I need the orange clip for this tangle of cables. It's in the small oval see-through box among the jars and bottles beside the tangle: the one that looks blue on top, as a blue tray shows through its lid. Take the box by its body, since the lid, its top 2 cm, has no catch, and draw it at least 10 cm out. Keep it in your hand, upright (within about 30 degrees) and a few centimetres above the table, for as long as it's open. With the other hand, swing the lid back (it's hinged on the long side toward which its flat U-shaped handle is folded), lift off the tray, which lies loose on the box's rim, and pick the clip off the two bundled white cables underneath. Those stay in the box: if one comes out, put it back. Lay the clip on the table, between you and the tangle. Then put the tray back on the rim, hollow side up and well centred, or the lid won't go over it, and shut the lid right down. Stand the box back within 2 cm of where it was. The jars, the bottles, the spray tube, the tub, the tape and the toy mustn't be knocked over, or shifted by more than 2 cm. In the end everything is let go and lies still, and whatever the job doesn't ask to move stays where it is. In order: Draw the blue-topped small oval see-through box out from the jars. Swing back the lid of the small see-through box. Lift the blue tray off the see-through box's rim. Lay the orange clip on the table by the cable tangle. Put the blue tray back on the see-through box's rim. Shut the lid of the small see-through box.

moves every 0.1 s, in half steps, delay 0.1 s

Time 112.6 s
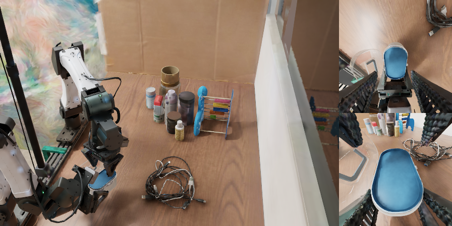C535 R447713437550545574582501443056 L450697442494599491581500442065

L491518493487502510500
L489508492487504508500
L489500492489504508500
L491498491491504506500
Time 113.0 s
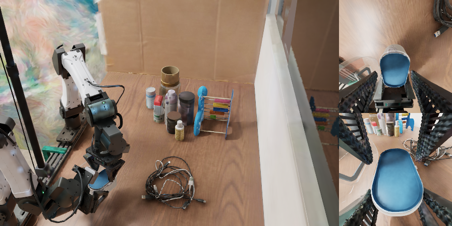C535 R447713437550545574582501443056 L450702442491599488582500442065

L494498489492502503500
L496502490492502503500
L496506490494502503500
L495504493497502505500
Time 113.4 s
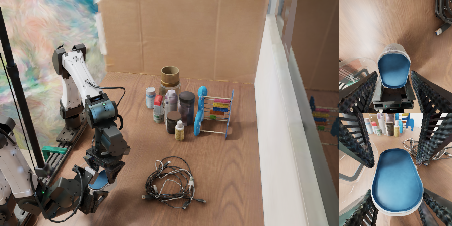C535 R447714436551545573582501443056 L450703441491599485582499442065

L493502495
L493502495
L493502495
L493502495
L493502495
L493502495
L495502497
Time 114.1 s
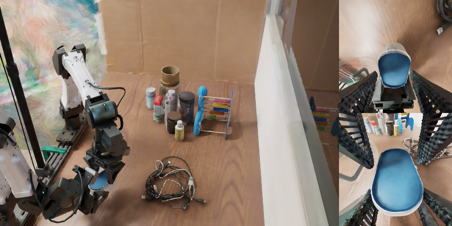C535 R447714436551545573582501442056 L450703440490598485581499442065

L496500499
L498500498
hold
hold
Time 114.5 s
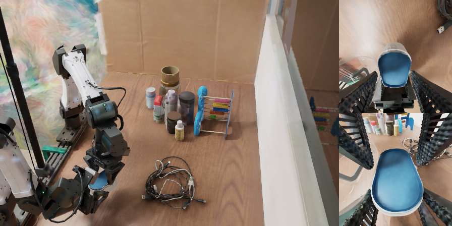C535 R447714436551545573582501442056 L450703440489598484581499442065

L498500498500500500495
L498500498500500500495
L500500498498500500494
R498498502 L500500498498500498494
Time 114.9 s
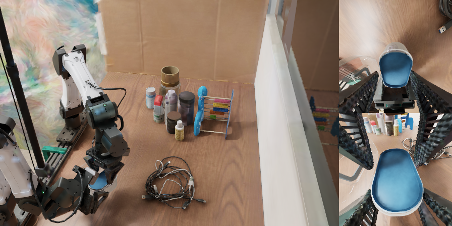C535 R447714436551546573581501442056 L450703440489598484581500442060

R498498502 L500500498500500498494
R498498502 L502500500500500498494
R498498502 L500500502500500498494
R500498500 L500500502502500500495
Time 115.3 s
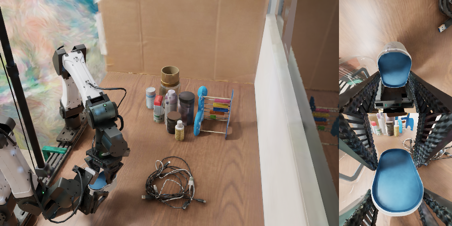C535 R447713436551545573582501443056 L450703440489598483581499442052

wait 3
L504490497497500496500
L507478495495500495500
L512464498491500493495
L517448503486500490507
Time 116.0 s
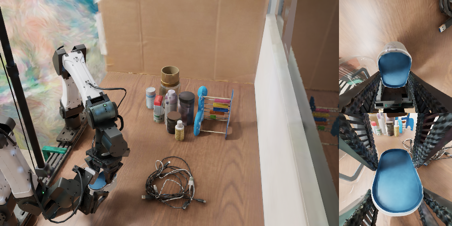C535 R447713436551545573582501443056 L450703440488598483581500441050

L514448502486500490500
L514452502487500492500
R498508498 L512462500489500492500
R499510496496504503490 L510468500491500493500
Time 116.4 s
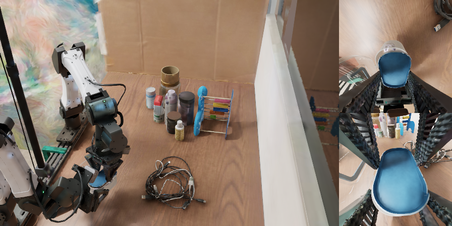C535 R447712437550543575583501444056 L450701440490598481581497442050

R499512494496506503490 L508470501493500493500
R501512494496506503490 L508468501493500495500
R499512494496504503490 L506472501493500495500
R497510494497504505490 L506482499
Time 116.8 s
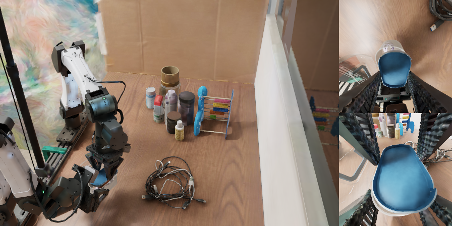C535 R448712437551543575583501444056 L451699440492597479581494442050

R497508496 L502492500
R496506499
R496504499
R496504501
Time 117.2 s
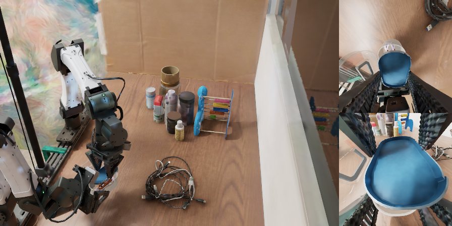C535 R448713436551545573582500442056 L451697440493597477581493442050

R496502501
hold
hold
hold
hold
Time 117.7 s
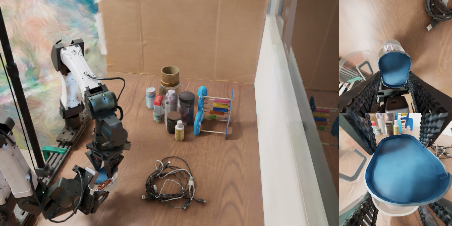C535 R447713436551545573582501442056 L451697440493597477581493442050

L510480527505500503500
L519462556509500505500
L529452570507500503500
L533448566500504500500
L522458549500506498500
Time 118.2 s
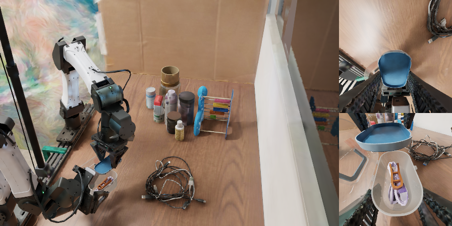C535 R447713436551545573582501442056 L454694451489598484583501444050

L516478552501506496500
L512494561501506496500
L507504568504504497500
L503532568508504499500
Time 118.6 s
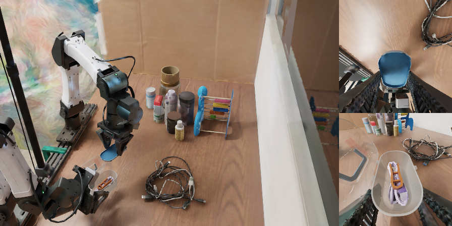C535 R447713436551545573582501442056 L457690460490598484582499443050

L500554563508506499500
L499560557508506501500
L498568541508506501500
L500576526504504499500
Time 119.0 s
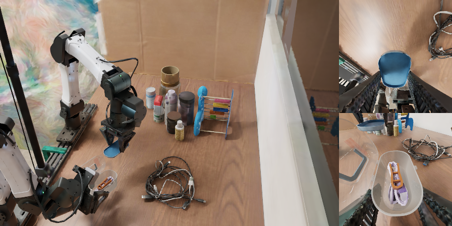C535 R447713436551545573582501442056 L458697470489598486582501443050

L497576519
L493580519506502501500
L492578515507502503500
L491578518509502505500
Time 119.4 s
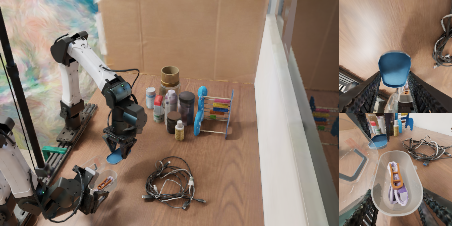C535 R447713436551545573582501442056 L458707471492598484581498442050

L491574518509502507500
L491556518509500507500
L490548516509500507500
L492546513507500505500
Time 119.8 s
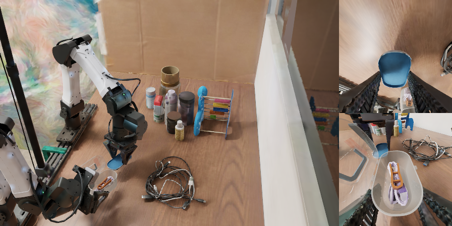C535 R447713436551545573582501442056 L458714472491598485581498442050

L492550513509500505500
L488544514509500507500
L490542514509500507500
L492542511507500505500
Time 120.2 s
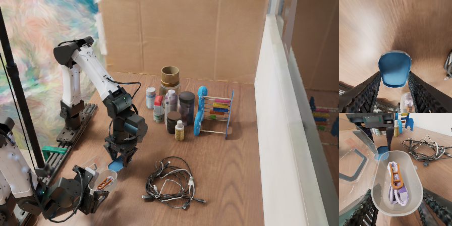C535 R447713436551545573582501442056 L458717472492599485581498442050

L490544512507500505500
L488544514509500507500
L488538514509500507500
L490534512509500507500
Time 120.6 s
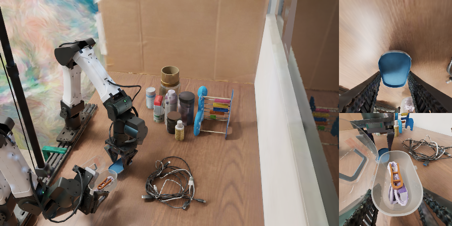C535 R447713436551545573582501442056 L458720472492598485581498442050

L490528512507500505500
L492528511507500505500
L490526512507500505500
L490526512507500505500
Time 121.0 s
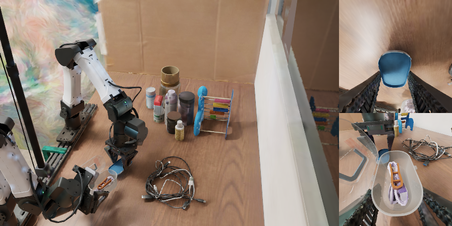C535 R447713436551545573582501442056 L458721472491599485581498442050

L492520511507500505500
L495512507
L498504502
hold
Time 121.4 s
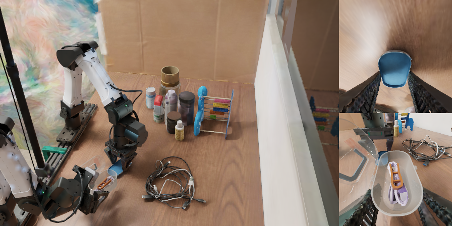C535 R447713436551545573582501442056 L457724474489599488581502442050

hold
hold
L500502500500500500523
L500502500500500500523
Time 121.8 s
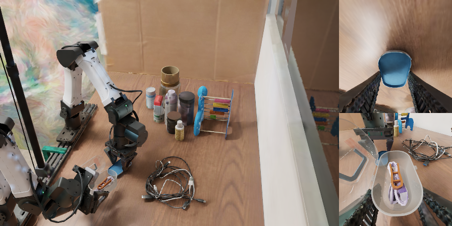C535 R447713436551545573582501442056 L457724474489599488581502442055

L500500500500500500512
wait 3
L505488495497500496500
L513478490495500493500
L516464485492500489500
L522450482490502487500
L517410481492500489500
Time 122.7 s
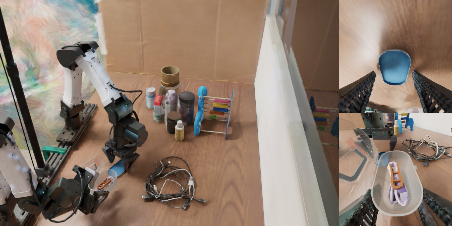C535 R447713436551545573582501442056 L457723474490599488581501442072

L515374479495500493500
L518350473495500493500
L519346467493500491500
L509364444491500491460
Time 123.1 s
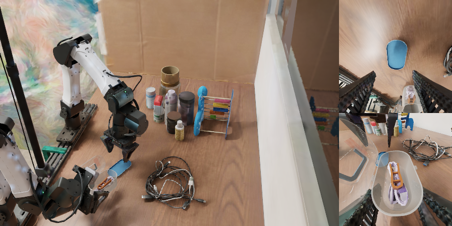C535 R447713436551545573582501442056 L457708474487599491581506442072

L501380419487500494460
L497412401485498494473
L492444398486496498491
L484472411490496504500
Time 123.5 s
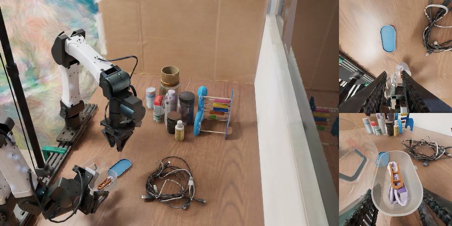C535 R447713436551545573582501442056 L458691463491599487580500440027

L475488417489494508500
L474494423487494508500
L475498429487494508500
L479496434487496506500
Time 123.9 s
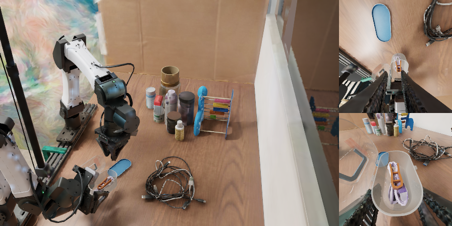C535 R447713436551545573582501442056 L455693452488598485580501440025

L486490450486496504500
L490492461488498502500
L493498469490498502500
L490504475492498503500
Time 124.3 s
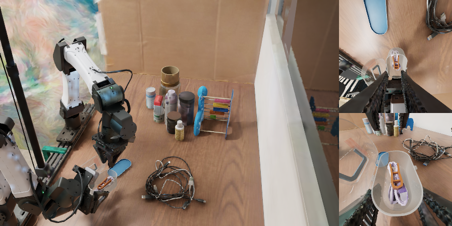C535 R447713436551545573582501442056 L454694447487598482581500441025

L487510480497500505500
L483516484
L482518487
L482518489
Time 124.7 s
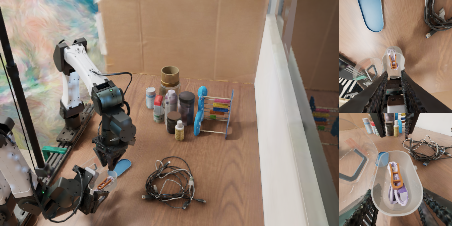C535 R447713436551545573582501442056 L454696445488597480581498442025

L484514488
L484508490
L487504492
L487500492
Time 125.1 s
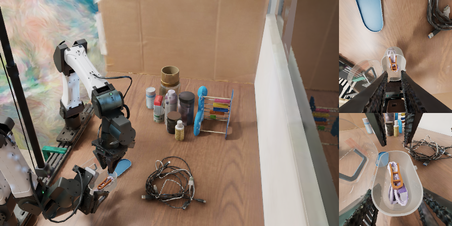C535 R447713436551545573582501442056 L454698444488597481581499442025

L486500490
L487500492
L487500492
L489500492
L493500495
L495500497
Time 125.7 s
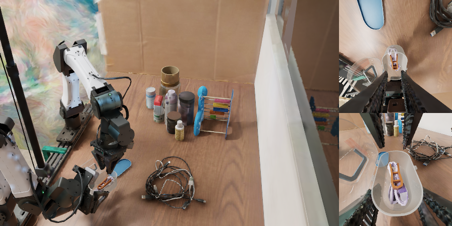C535 R447713436551545573582501442056 L452698444487597480581499441025

hold
hold
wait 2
L493510493500494502500
L486518488502488502500
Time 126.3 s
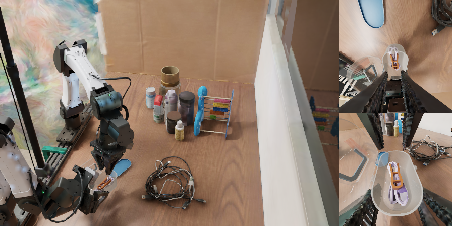C535 R447713436551545573582501442056 L452698443486597480581500442025

L482520491505488503500
L487522496505490503500
L498522498504492501500
L500520500
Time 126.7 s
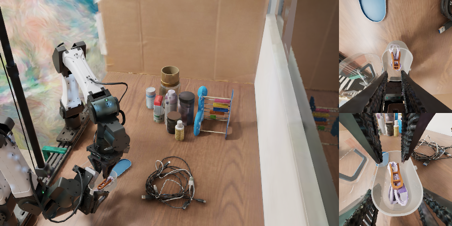C535 R447713436551545573582501442056 L449701441486597480584501445025

L500516502
L502514502
L506516499
L506518499
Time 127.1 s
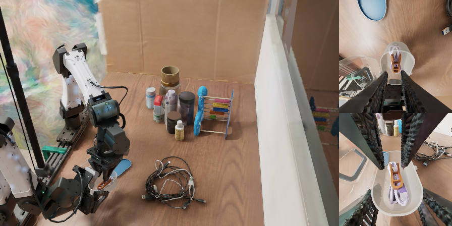C535 R447713436551545573582501442056 L449703440485597480585502447025

L504516501
L505510503
L505504503
L505502503
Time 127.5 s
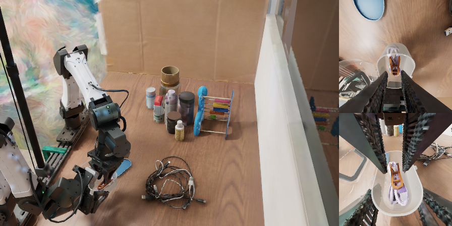C535 R447713436551545573582501442056 L450705440485597480585502447025

L505502503
L505502503
L505502503
L503502504
hold
L502506502
L504508499
L502512500
L502514502502500502500
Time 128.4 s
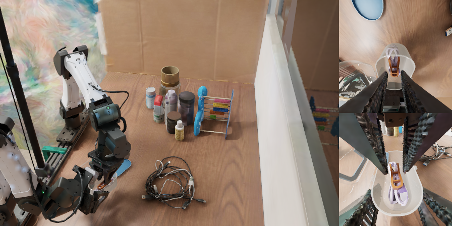C535 R447713436551545573582501442056 L450706440485597480585502447025

L500516502
L500516502504500501500
L500510502
L502504502
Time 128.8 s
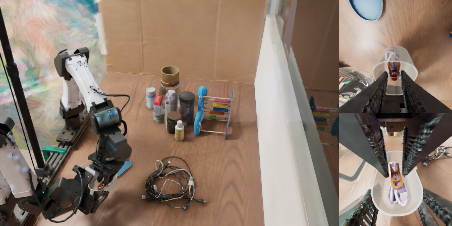C535 R447713436551545573582501442056 L450709440484597481585504447025

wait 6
L502498498
L502498498
L502498498
L502496498
L502496498
L501498496
L501496496
L502498498
L502496498
L502496498
L501496496
L502498498
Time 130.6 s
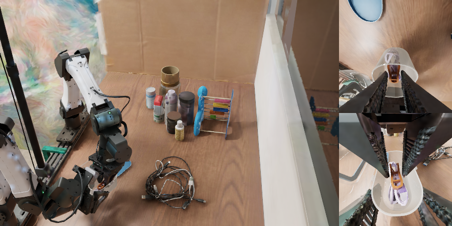C535 R447713436551545573582501442056 L450709440485597482585504447025

hold
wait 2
L500500500500500502494
L500500500500500502494
L498500500500500500489
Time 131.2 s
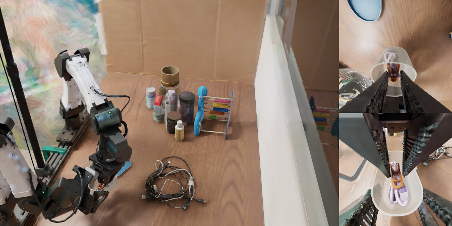C535 R447713436551545573582501442056 L450709440485597482585503447021

L496500501500500502492
L498500500500500502494
L498500500500500502494
L498500500500500500494
L501486496496500499504
L505472493493500495500
L509454494491500493500
L512438498489500492500
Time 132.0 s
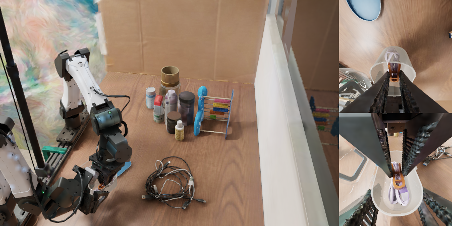C535 R447713436551545573582501442056 L450709439485597482585503447017

L513418516491500493500
L517402532493500495500
L520418523491500493500
L519444505488502490500
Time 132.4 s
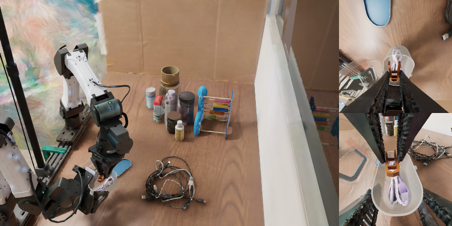C535 R447713436551545573582501442056 L451701443484597483585505448017

L508468499491504493500
L504476501493504495500
L504476501493504495500
L504476501493502495500
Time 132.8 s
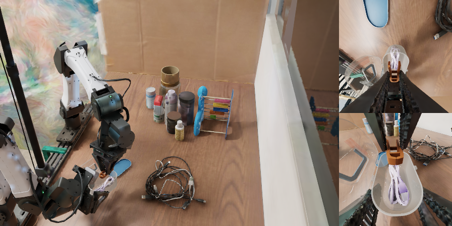C535 R447713436551545573582501442056 L452699443485597482585503447017

L504476501493502495500
L504480501495500497500
L502492500
hold
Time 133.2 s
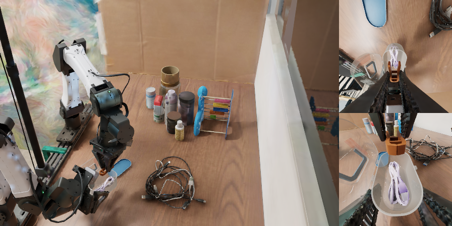C535 R447713436551545573582501442056 L453696443487597479584500446017

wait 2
L518498523
L536496547500502500500
L541494554
L548498549502506498500
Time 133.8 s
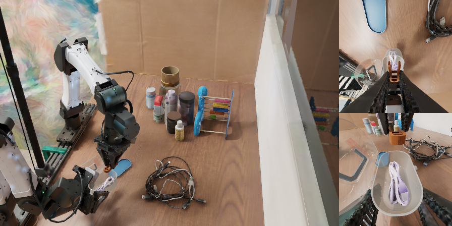C535 R447713436551545573582501442056 L457695448487597479585500448017

L553506540504506499500
L558510533504506499500
L560542521506504499500
L551576516511504502500
